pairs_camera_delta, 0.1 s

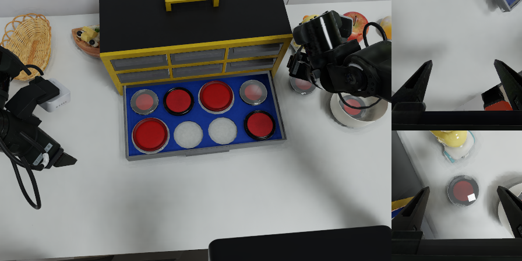R 257 -138 669, 16 -26 95, 96 27 -8, 91. L -253 28 543, 12 21 97, 80 56 -22, 84. Camera 656, 0 -34 -94

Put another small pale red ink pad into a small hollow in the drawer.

R: position x=+2 y=+4 z=+13 rotation rx=-0.9 ry=+0.8 rz=-0.1 grip=+1 | L: position x=+0 y=+0 z=+0 grip=-1
